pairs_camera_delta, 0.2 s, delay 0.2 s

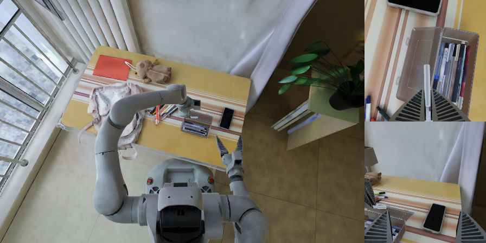R 255 89 1115, -1 -75 66, 100 -1 0, 119. L 44 -31 1281, 20 33 92, -5 94 -33, 10. Camera 1277, 1 -33 -94

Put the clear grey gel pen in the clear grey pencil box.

L: position x=+49 y=+45 z=-9 rotation rx=-0.4 ry=+4.6 rz=+11.4 grip=-10
